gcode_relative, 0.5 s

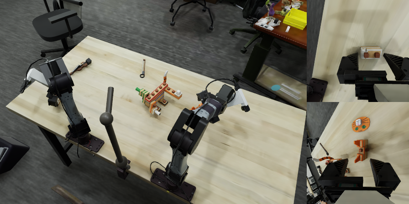R 397 -231 113, 53 36 -77, -40 -70 -59, 77. L 140 542 23, -7 23 -97, 93 37 2, 89. Camera -382 -345 1064, 56 29 -78, 47 -88 0

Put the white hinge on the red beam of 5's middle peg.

T1 G91 G1 X0.0 Y0.0 Z0.0 A0.0 B0.0 C0.0 S77.4
T2 G91 G1 X0.0 Y-0.7 Z-0.9 A-0.1 B0.0 C0.1 S89.4
